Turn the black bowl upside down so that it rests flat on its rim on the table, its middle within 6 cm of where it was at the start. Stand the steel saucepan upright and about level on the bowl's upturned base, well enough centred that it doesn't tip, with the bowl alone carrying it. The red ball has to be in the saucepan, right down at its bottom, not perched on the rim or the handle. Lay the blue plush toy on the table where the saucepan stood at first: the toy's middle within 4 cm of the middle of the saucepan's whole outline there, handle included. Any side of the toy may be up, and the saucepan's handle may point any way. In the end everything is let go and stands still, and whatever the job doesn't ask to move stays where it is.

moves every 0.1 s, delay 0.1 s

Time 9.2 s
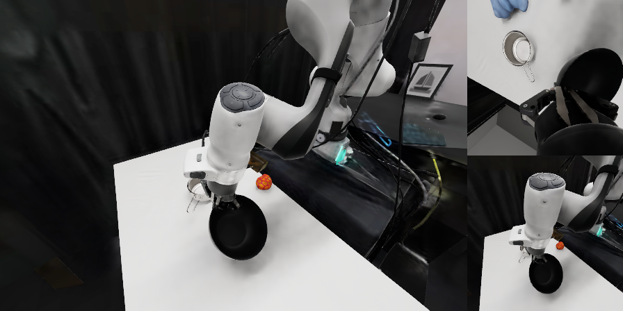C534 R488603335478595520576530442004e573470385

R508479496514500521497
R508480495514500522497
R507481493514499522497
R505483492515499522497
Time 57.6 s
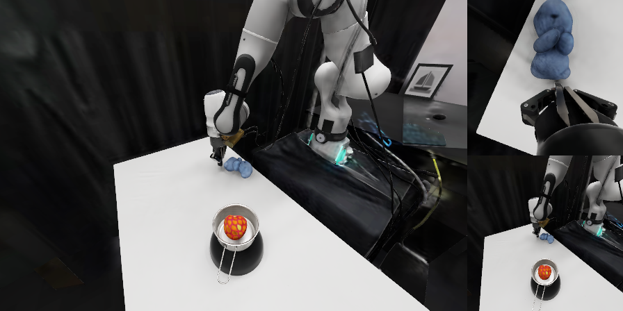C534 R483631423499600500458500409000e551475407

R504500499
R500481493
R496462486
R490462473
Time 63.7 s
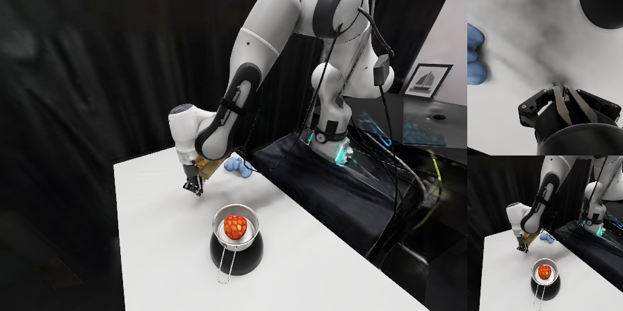C534 R466630376501600501457501410013e550485389

R528479538499499501514
R528479537499499501511
R529479537499498501517
R530479536499498502514
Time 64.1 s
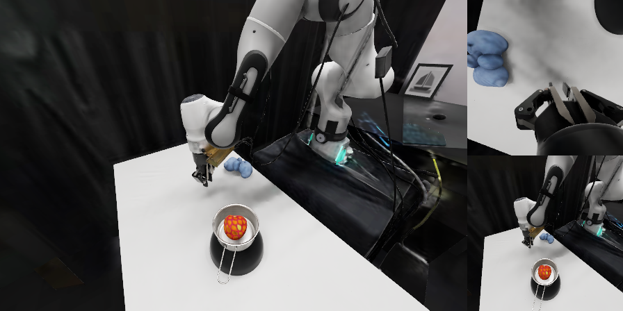C534 R473625386502600501456501410030e555478394

R528480535499498502511
R528480535500498502517
R528480536500499502514
R526480535499499502511
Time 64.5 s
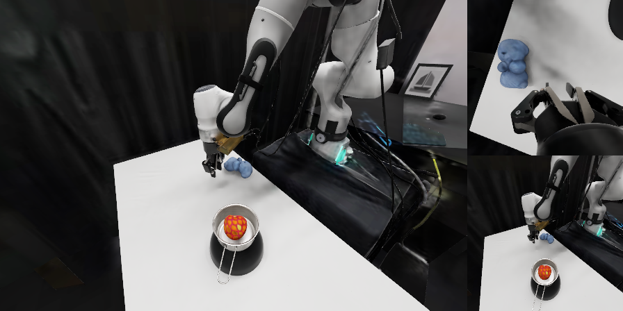C534 R482620396502600501455501411049e561470400

R527479535499499502517
R526479535499498502514
R524480533499498502511
R516483524
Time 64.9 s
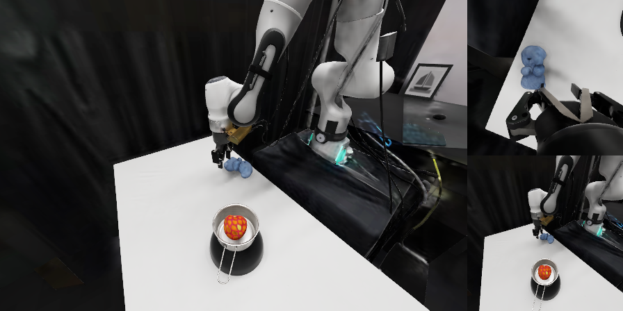C534 R491616407502600501455502411069e567464406

R513485520498499502514
R509487518499499502514
R507488518499499502511
R505489517
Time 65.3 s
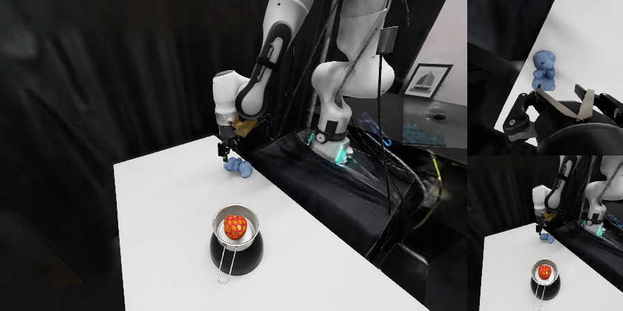C534 R497613412502600501455502411083e572461411

R503490515
R502491513
R501492512
R500492512
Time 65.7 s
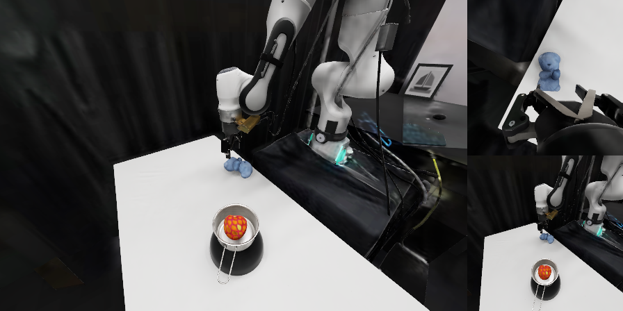C534 R500611415502600500455501411084e575459414

R499492512
R498492511
R496493509
R495494507
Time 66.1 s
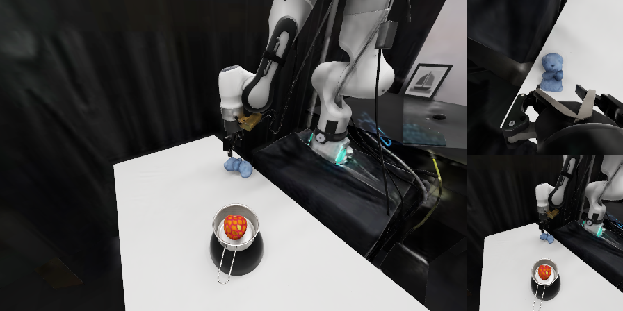C534 R501610417502600500455501410084e577458416

R494495506
R493496506
R492496506
R492496506
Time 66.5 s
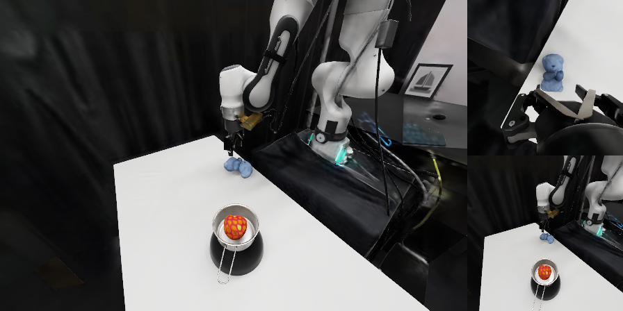C534 R502610418502600500455501410084e578458417

R493497505
R495498503
R496499501
R498499500
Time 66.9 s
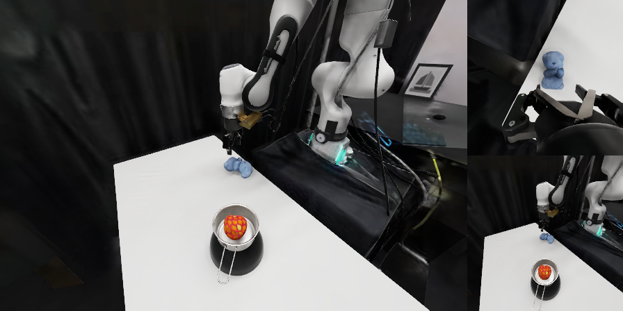C534 R500609419500600500455500411084e578457417

hold
hold
hold
R500515501500501500500
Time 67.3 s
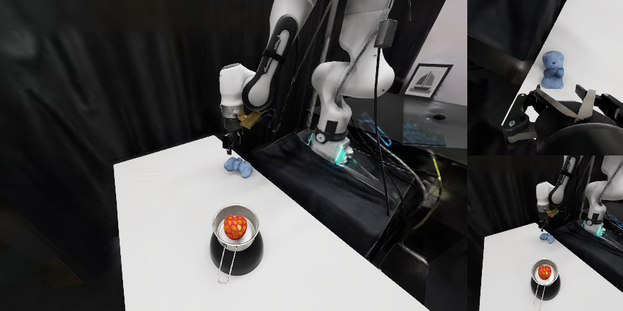C534 R500609419500600500455500411084e578458417

R501530502500502500500
R502541503500504500500
R503547502501503499500
R503545502502502498500
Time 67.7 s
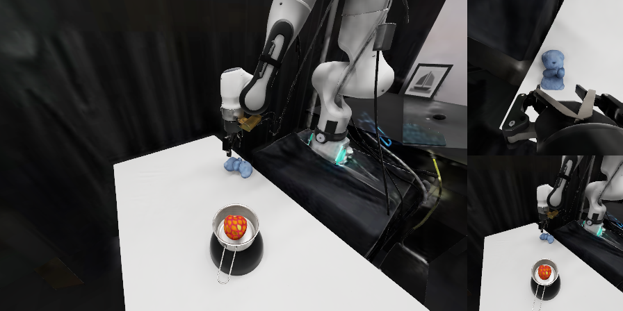C534 R500613419499600498454498411084e574459414

R500540501
R497533500
R496525499
R497522499
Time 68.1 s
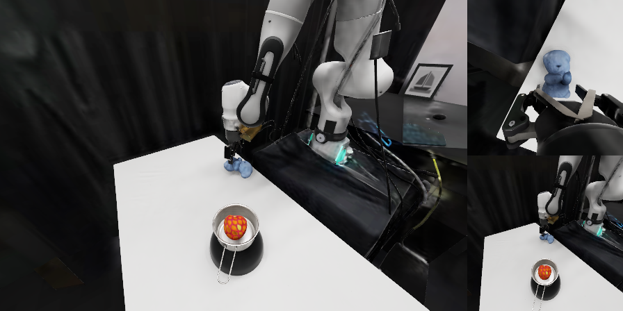C534 R501623420500600500454500411084e566464409

R498519499
R499518498
R499518498
R499518498
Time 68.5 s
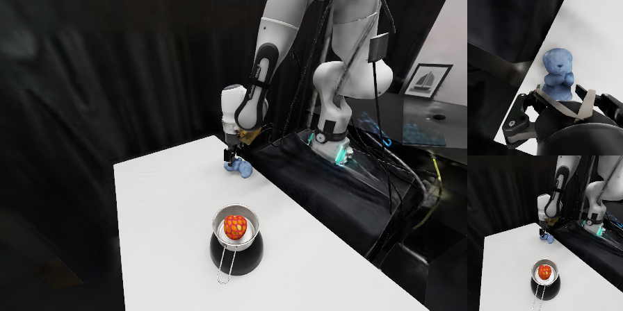C534 R501626420500600500454500411084e562467408

R499518498
R500516498
R500513498
R500511498
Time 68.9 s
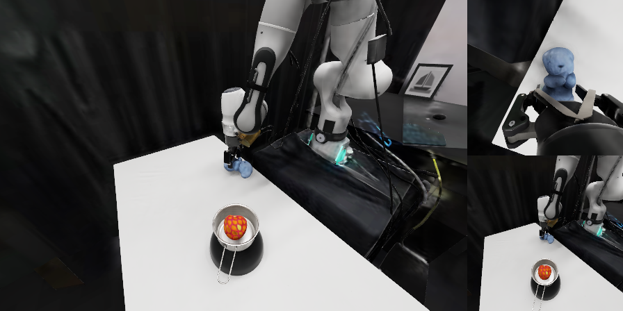C534 R501629420500600500454501411084e560468408

R500509498
R500508498
R500508498
R500508498500501500460
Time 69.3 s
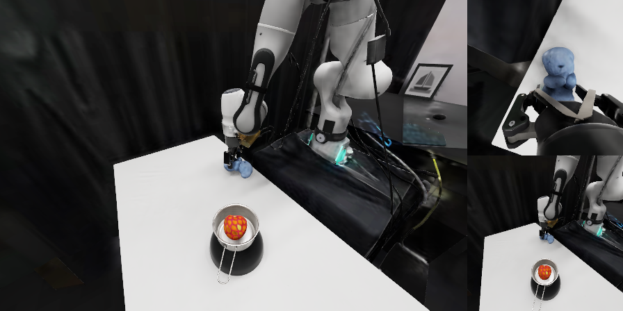C534 R501630420500600500454500411084e559469407

R500506499500501500460
R500503500500501500460
R500501500500500500460
R501501500500500500460
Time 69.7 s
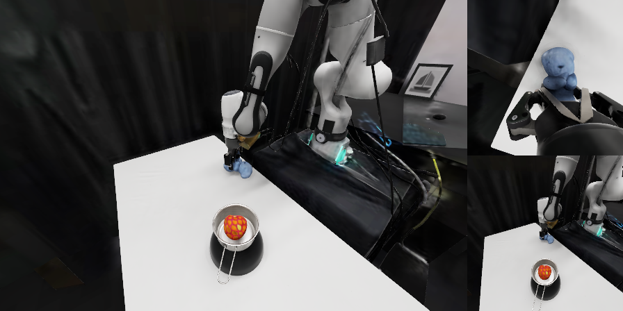C534 R500631419500600500453500412066e558470407

R501501500500500500460
R501500500500500500460
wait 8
R497482496
R494463491
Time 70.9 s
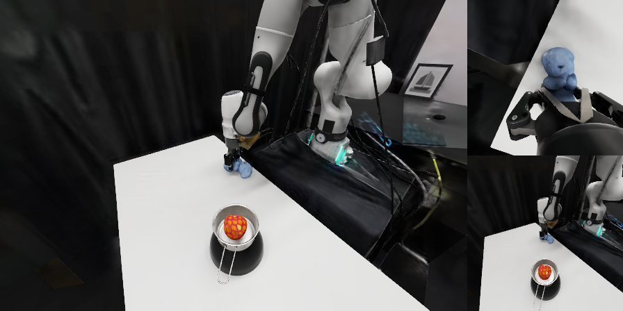C534 R500631419500600500453500412066e559470407

R485461480
R479464467
R478473462
R476483462
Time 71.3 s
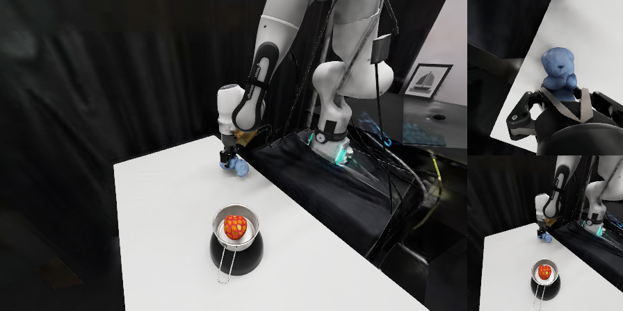C534 R495624414498600500454499411066e563467406

R474490464500502497490
R473494467501502497490
R471498468502501497490
R470500467502501497490
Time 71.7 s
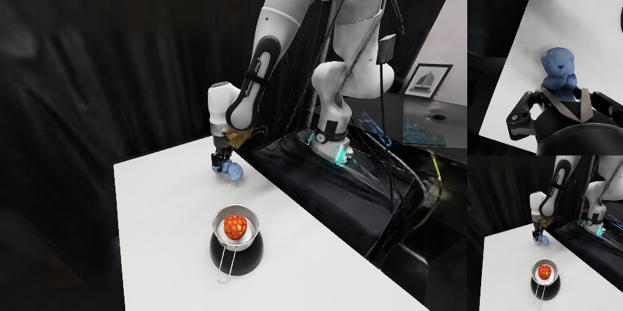C534 R487621402498600498454497411066e563468402

R471501467502501497490
R470501465502501498490
R469501464502502498490
R470500466503502497490
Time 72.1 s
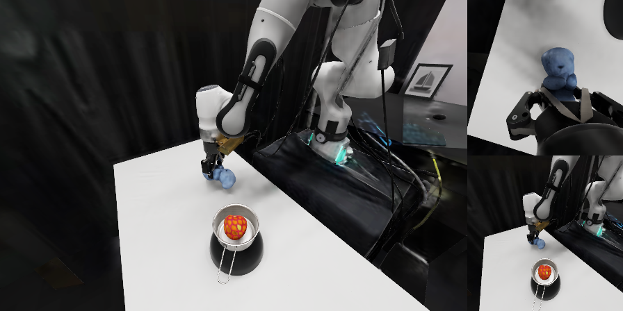C534 R479621392498600498454497411066e560472398

R469502465503502497490
R469503467503501497490
R471503470503501498490
R477503478503501498490
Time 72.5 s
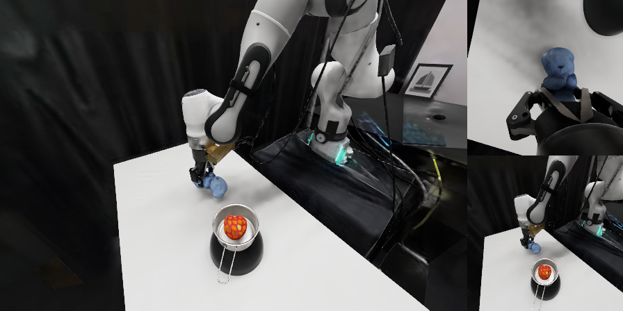C534 R470622381498600497454497411066e556477393

R484507485503501498490
R489510490503501498490
R492511493503502497490
R493510494502502497490
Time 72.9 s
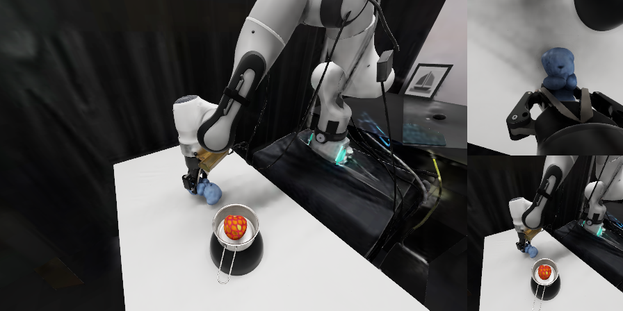C534 R466625376498600498454497411066e553482390

R494508494502502498490
R494506495502502498490
R495505495501502498490
R494504495501502498490
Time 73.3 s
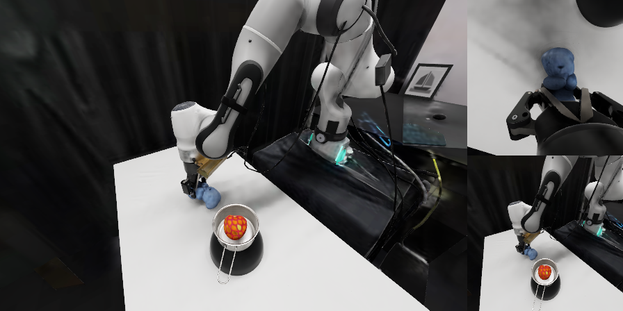C534 R465629375499600499454499411066e551485388

R495504495501502498490
R495501496501502498490
R497499496501502498490
R498498497501503498490
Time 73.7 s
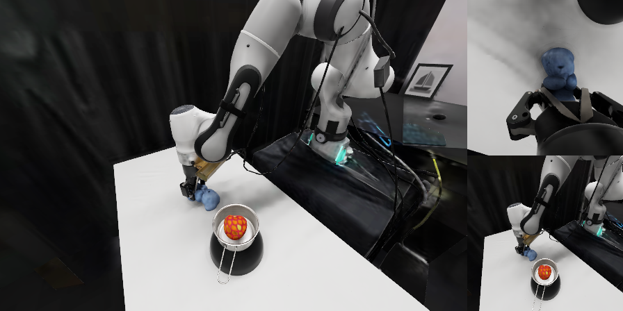C534 R463631374499600500455499411066e550487387

R499498498501503498490
R500498498501502498490
R500498498501502498490
R500498499
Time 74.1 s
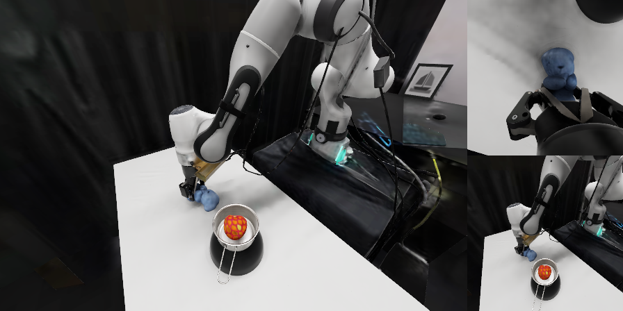C534 R463631373499600500454499411066e550487387

hold
hold
hold
hold
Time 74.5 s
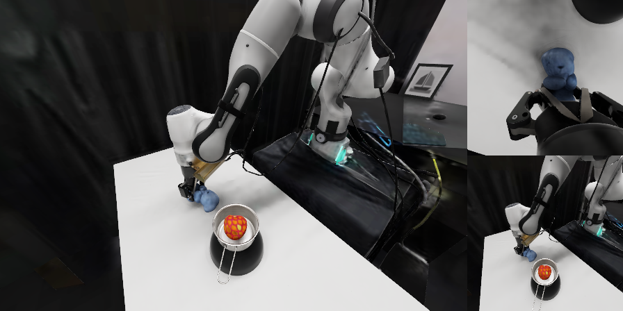C534 R463631373500600500453500412066e550487387

R500499501500500500519
R500499501500500500519
R500499500500500500519
R500499500500500500512
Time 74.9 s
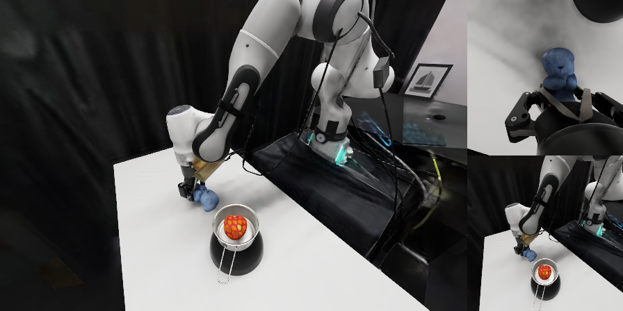C534 R463631373500600501453501412076e550487387

hold
hold
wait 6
R501480499
R501460499
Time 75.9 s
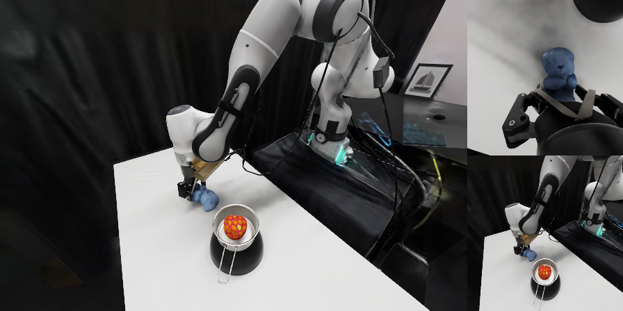C534 R463630373500600501453501412084e550487387

R501441500
R502429501
R505425501
R509427502
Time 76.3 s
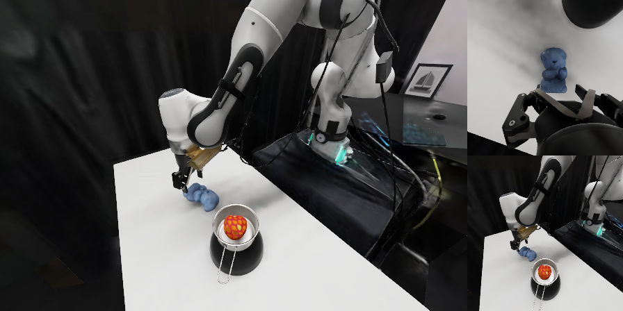C534 R461616373500600501453501412084e554481390

R511451502
R512474502
R512493503
R511502503
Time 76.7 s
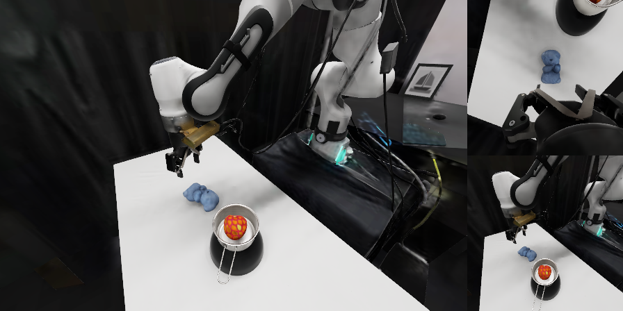C534 R460600372500600500452500412084e560473394

R509504502
R506501501
R502498500
R499497500
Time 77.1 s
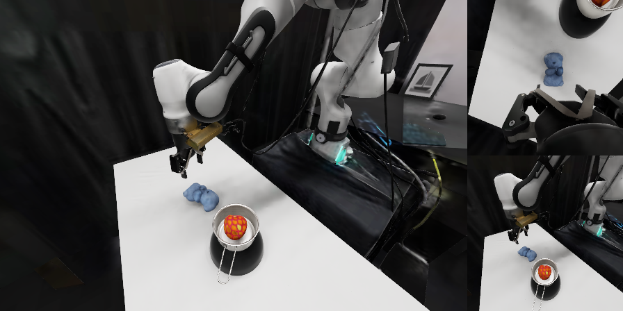C534 R463601373502600501453502412084e561473394

R498497500
R498498500
hold
hold
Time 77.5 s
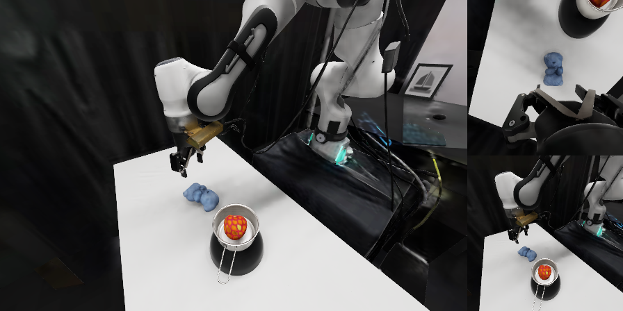C534 R463600373501600501452501412084e562472394

hold
hold
hold
hold
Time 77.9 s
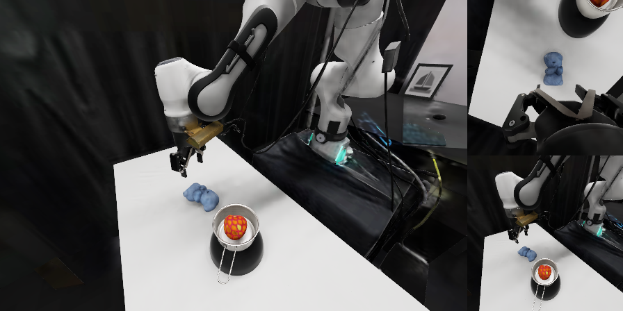C534 R463600373500600501452501412084e562472394

hold
hold
hold
hold
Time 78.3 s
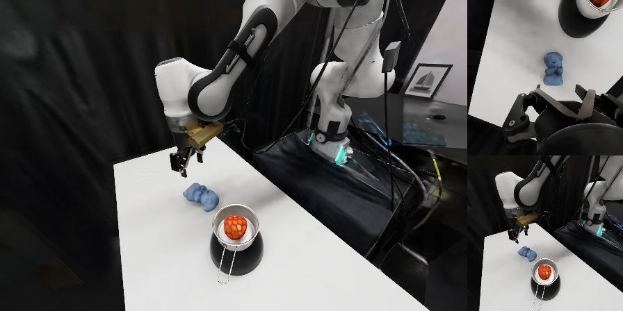C534 R463600373500600501452501412084e562472394

hold
hold
hold
hold
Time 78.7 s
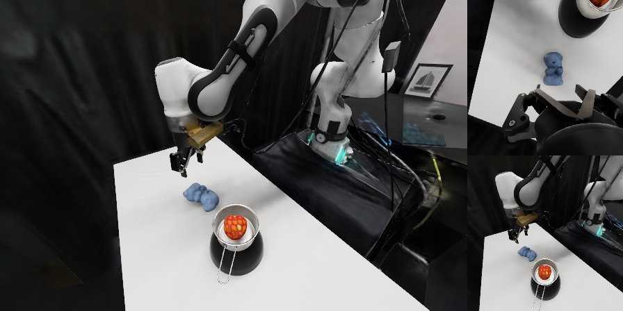C534 R463600373500600501452501412084e562472394

hold
hold
hold
hold
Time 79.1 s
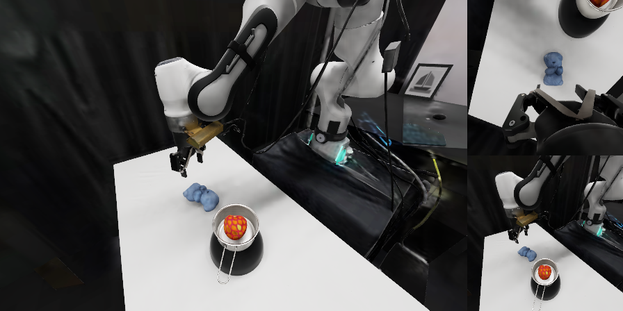C534 R463600373500600501452501412084e562472394

done
